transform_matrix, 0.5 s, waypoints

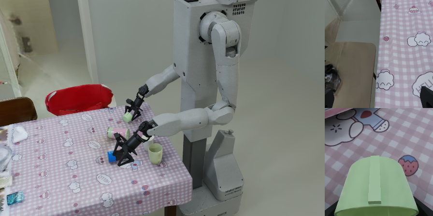R 370 -290 29, 69 36 -62, 47 -88 0, 64. L 606 295 234, 80 8 -60, -1 -99 -14, 89. Base. Head 0 66. Camera 843 1433 1320, -32 -76 -56, -92 39 0
right matrix: 0.548 0.466 0.694 0.370 0.291 -0.885 0.364 -0.290 0.784 0.003 -0.621 0.029; gripper: 0.064
left matrix: 0.603 -0.007 0.797 0.606 -0.113 -0.991 0.077 0.295 0.789 -0.137 -0.598 0.234; gripper: 0.089
base: 0.000 0.000 0.000
head: 0.000 1.157

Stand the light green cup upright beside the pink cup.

right matrix: 0.377 0.715 0.589 0.367 0.664 -0.652 0.366 -0.278 0.646 0.253 -0.721 0.059; gripper: 0.058
left matrix: 0.603 -0.007 0.798 0.606 -0.114 -0.991 0.077 0.295 0.790 -0.137 -0.598 0.234
